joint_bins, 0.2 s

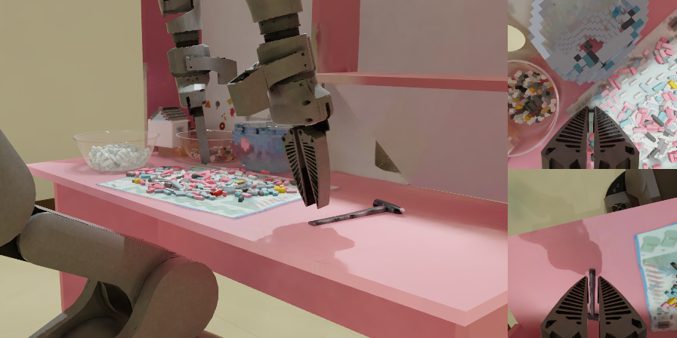R joints 51 -77 -163 -122 -40 27 55, 401 -374 42, 18 -13 -98, 19 98 -10, 21. L joints -11 24 114 -77 -129 59 29, 541 76 31, 12 -6 -99, -58 -81 -3, 10. Camera -276 -986 258, 66 73 -19, 74 -67 0

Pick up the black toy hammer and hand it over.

125 129 128 129 126 126 126 48 128 128 128 128 128 128 128 13
